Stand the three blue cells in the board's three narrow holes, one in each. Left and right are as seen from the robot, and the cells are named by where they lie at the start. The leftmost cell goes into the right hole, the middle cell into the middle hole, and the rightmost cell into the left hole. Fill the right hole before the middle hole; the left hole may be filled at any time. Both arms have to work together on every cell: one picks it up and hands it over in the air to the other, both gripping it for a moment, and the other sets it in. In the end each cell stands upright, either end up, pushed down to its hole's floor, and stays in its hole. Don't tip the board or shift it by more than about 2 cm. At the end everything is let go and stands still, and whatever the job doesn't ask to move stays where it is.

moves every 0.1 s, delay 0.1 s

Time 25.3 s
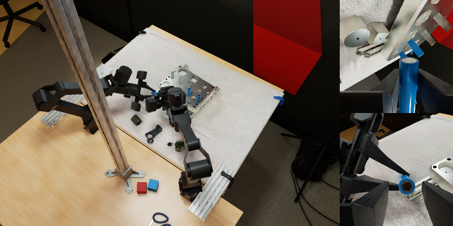C558 R488761446455541579589522540034 L483770452586548514520441578014

R493510510
R496505506500500500466
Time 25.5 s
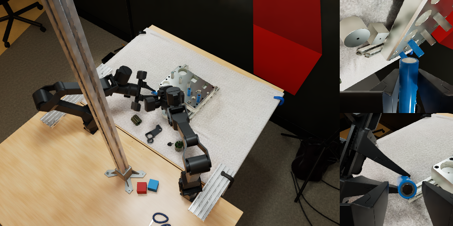C558 R486764448455541579589522540034 L483770452586548514520441578014

R499502502500500500466
R500499500500500501480
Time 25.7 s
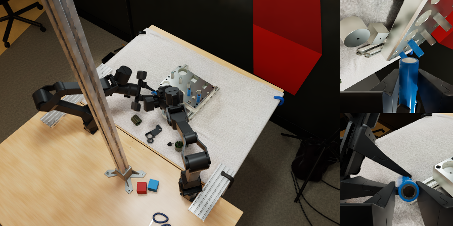C558 R485765449455541579589522540018 L483770452586548514520441578014

R500500500500500500485
R500500500500500500485
